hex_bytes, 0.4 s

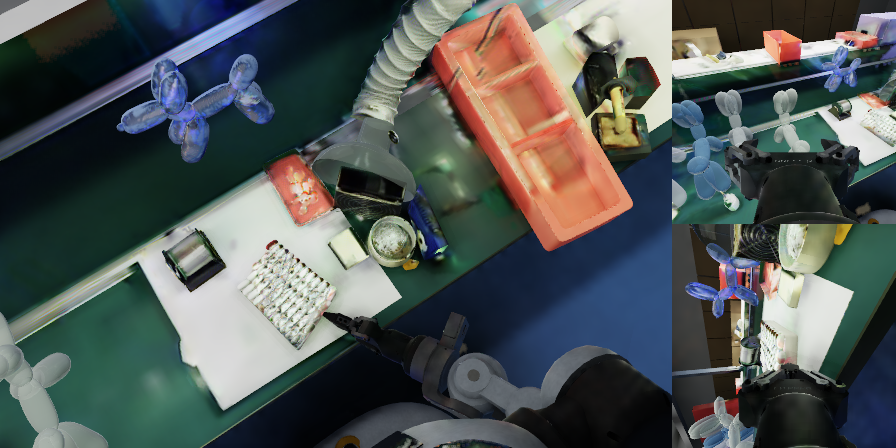R -15 1213 254, -82 36 45, 31 93 -17, 0. L -455 936 -65, -16 59 79, 98 0 19, 102. Camera 1233, 0 94 33, 100 0 0

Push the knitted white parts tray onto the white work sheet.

8007CD77B800800800FFF800800800800800800000
